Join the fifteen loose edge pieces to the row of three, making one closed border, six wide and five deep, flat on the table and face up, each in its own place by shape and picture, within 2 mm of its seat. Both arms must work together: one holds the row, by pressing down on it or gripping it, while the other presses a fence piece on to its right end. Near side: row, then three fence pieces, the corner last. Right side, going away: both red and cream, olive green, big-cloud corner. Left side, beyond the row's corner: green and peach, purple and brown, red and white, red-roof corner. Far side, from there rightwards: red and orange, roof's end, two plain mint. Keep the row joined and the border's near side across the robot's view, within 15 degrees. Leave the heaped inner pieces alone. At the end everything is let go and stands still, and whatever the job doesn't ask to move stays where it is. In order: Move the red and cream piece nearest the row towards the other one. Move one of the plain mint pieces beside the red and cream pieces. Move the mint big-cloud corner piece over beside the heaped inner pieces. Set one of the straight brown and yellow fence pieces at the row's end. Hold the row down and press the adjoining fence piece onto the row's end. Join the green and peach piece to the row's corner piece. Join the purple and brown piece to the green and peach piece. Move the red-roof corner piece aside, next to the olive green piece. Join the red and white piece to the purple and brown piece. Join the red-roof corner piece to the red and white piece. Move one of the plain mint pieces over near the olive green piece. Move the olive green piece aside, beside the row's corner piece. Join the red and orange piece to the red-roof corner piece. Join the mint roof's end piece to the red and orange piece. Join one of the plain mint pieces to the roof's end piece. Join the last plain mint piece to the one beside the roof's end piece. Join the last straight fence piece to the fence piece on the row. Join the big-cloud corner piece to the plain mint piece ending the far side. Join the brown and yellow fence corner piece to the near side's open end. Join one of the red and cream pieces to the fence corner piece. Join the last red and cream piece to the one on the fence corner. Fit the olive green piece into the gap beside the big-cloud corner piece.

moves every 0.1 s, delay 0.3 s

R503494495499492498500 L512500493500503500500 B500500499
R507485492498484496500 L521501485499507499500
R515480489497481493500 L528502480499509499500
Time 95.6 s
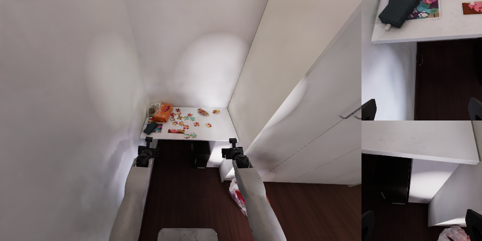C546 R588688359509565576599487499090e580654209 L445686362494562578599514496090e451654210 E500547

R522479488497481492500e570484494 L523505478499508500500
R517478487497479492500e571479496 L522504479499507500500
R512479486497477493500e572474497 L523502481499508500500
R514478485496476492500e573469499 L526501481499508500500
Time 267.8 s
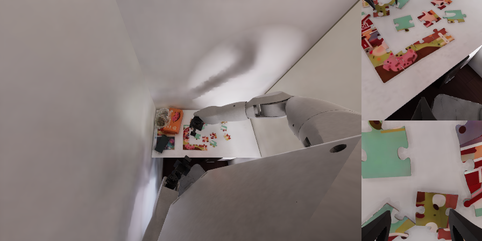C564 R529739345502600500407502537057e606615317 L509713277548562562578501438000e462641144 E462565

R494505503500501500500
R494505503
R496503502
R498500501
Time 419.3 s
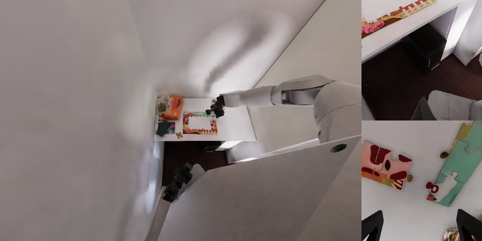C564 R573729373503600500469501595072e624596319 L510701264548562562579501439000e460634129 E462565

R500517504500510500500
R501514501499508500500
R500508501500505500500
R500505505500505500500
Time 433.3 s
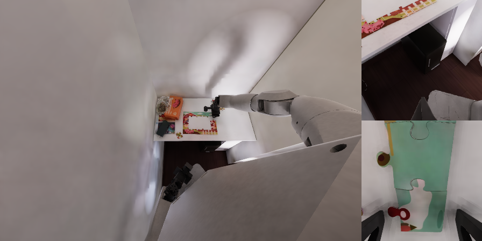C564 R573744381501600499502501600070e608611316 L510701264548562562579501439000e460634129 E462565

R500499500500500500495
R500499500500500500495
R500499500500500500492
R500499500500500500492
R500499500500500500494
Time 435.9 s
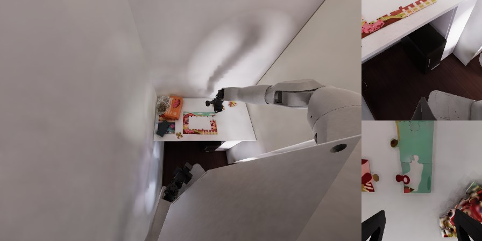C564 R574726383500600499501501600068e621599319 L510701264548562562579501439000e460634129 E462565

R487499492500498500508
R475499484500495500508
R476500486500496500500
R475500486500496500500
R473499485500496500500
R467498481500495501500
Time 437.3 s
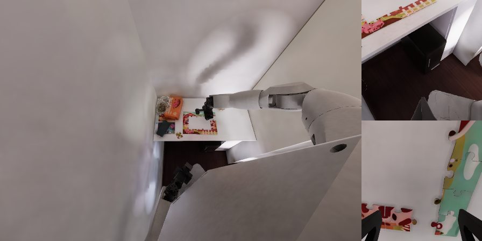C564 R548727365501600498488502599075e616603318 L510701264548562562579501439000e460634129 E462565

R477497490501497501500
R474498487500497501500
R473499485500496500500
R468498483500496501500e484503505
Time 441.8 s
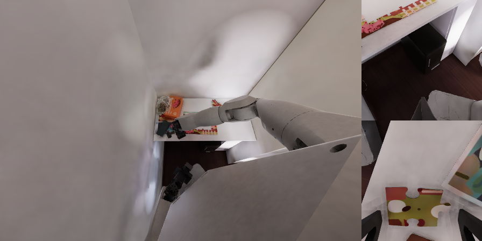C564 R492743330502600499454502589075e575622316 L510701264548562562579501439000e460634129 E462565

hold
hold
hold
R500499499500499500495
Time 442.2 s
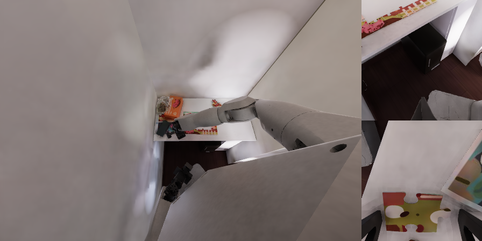C564 R492744330502600499454502589075e574622316 L510701264548562562579501439000e460634129 E462565

R500500499500499500495
R500500499500500500492
R500499500500500500492
R500499500500500500492
R501500500500500500492
R501500500500500500492
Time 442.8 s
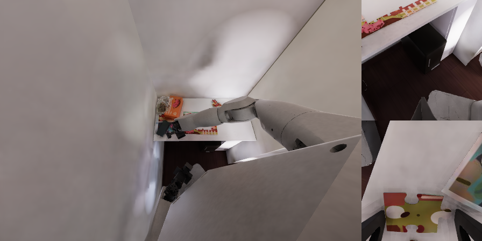C564 R492744330502600499454502589064e574622316 L510701264548562562579501439000e460634129 E462565

R500500500500500500495
R501493503500500500495
R501487506500500500506
R511482510500495500500
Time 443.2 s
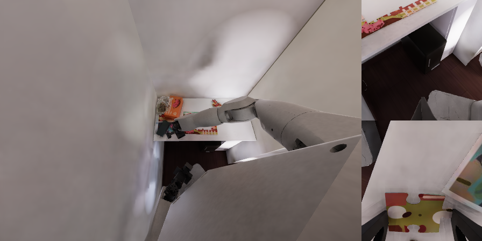C564 R492744330502600499454502589061e575622316 L510701264548562562579501439000e460634129 E462565

R524480518500490500500
R529479523501490500500
R532484526502491500500
R532488522501491500500
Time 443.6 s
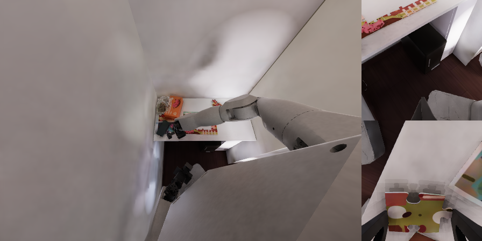C564 R495740330501600498446503584061e579618319 L510701264548562562579501439000e460634129 E462565

R534491520500490499500
R523493515500494499500
R523494515500494500500
R527494517500491500500e521490501
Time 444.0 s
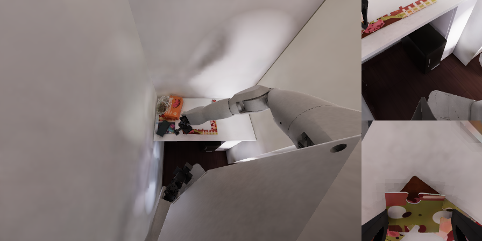C564 R509736339501600500435501576061e588611324 L510701264548562562579501439000e460634129 E462565

R532493519500490500500e523489501
R526496515500495500500
R529498513500494499500
R531498515500491499500
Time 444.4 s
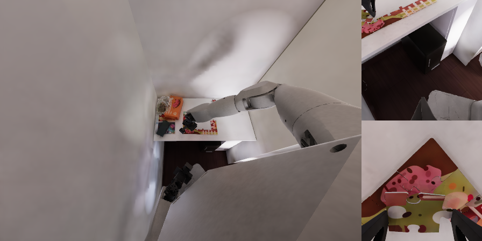C564 R517734345500600500426500567061e594607326 L510701264548562562579501439000e460634129 E462565

R533497517500490499500
R523496516500494500500e515495497
R523495520501494500500e516495496
R529497518500492500500
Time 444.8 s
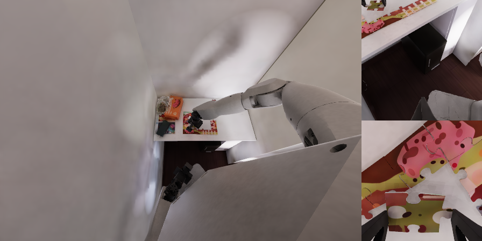C564 R529735348502600498418502557061e601604326 L510701264548562562579501439000e460634129 E462565

R538501514499491499500
R529500512500494498500
R528497518501494499500
R528497518501491500500
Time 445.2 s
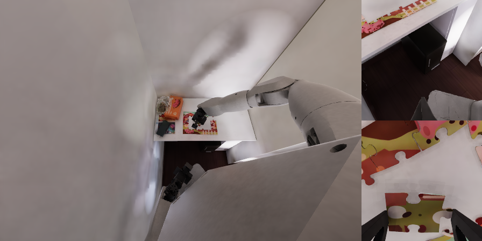C564 R538734355500600499412501547061e606601326 L510701264548562562579501439000e460634129 E462565

R533497519501490500500e515494496
R525497516501495499500e512497495
R528499515500495499500
R532502513499491499500
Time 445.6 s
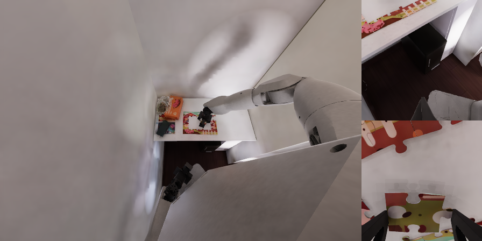C564 R549734360501600500406501535061e610598326 L510701264548562562579501439000e460634129 E462565

R533502515500490499500
R521498513501494499500
R518501512501494499500
R515506509500492500500
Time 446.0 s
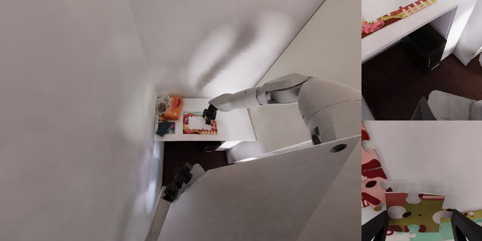C564 R560735366501600499403501524061e614597325 L510701264548562562579501439000e460634129 E462565

R514507508500492499500e500506495
R510505506500494500500e501507494
R504503502
R507506497500496499500
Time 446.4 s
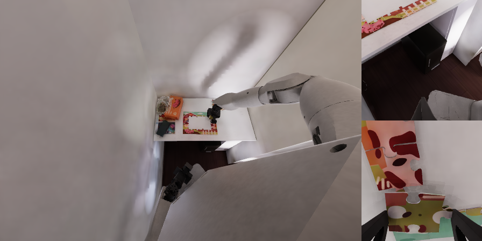C564 R568737370503600500401502514061e615597324 L510701264548562562579501439000e460634129 E462565

R504507498500494499500
R501506500500495500500
R501506500500495500500
R502505501500495499500
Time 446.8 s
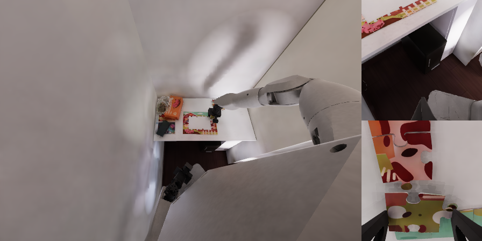C564 R570739371501600501400501508061e615598323 L510701264548562562579501439000e460634129 E462565

R503505501500495499500
R500502501500497500500
Re501503497
R499499502e502502497
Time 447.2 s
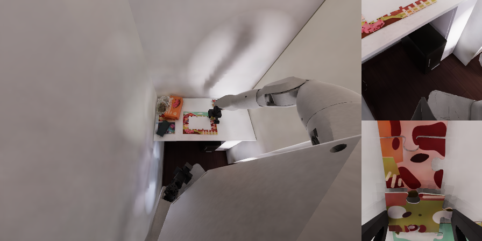C564 R571742371502600500400502500061e613600323 L510701264548562562579501439000e460634129 E462565

hold
R502500499
hold
hold
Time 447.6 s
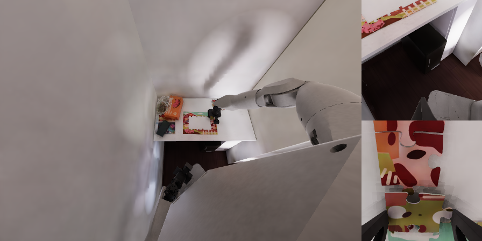C564 R570742371501600501400501500061e613601322 L510701264548562562579501439000e460634129 E462565

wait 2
R502502500
R503505500
R503506499
R500504498
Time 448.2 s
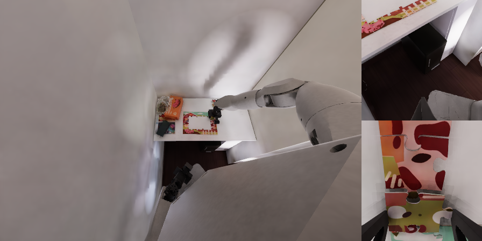C564 R571742371502600500400502499061e613601322 L510701264548562562579501439000e460634129 E462565

R499501499
hold
hold
hold
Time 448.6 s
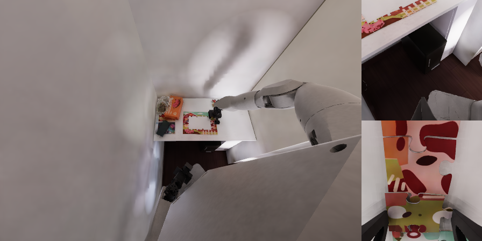C564 R572744371502600501400502500061e612602322 L510701264548562562579501439000e460634129 E462565

R498498502
R496497504
R496497504
R497498502
R497499502
R497499501
R498499501
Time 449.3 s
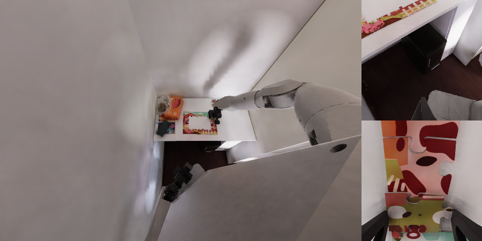C564 R572744371502600500400502499061e612602322 L510701264548562562579501439000e460634129 E462565

R498499501
R498499501
R498499501
R498499501
R499499500
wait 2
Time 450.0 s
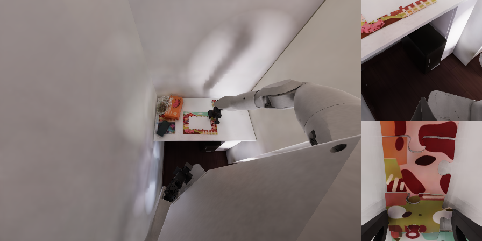C564 R571744371502600500400502499061e612602322 L510701264548562562579501439000e460634129 E462565

hold
R501499501
R501499501500501500500
hold
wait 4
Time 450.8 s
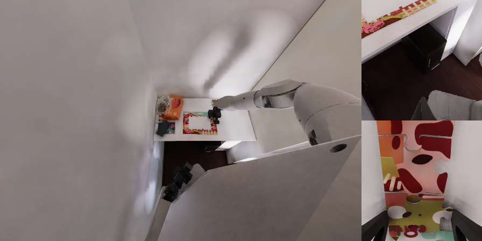C564 R571744372502600500400502500061e612602322 L510701264548562562579501439000e460634129 E462565

R502499501
hold
hold
hold
hold
R499499499
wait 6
R500498501
hold
hold
hold
hold
R501499501
hold
hold
hold
hold
hold
R502501498
R504502496
R504502496
R503501498
R502501498
R501501498
R501501497
R501501497
R501500498
hold
hold
hold
hold
R501499500500500500514
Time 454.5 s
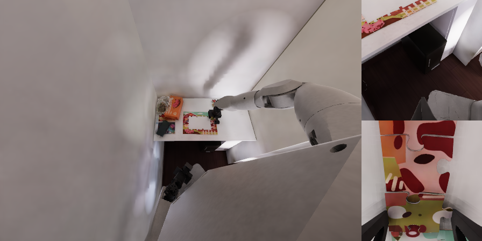C564 R571744371502600500400502500061e612602322 L510701264548562562579501439000e460634129 E462565

R500499500500500500506
hold
hold
hold
hold
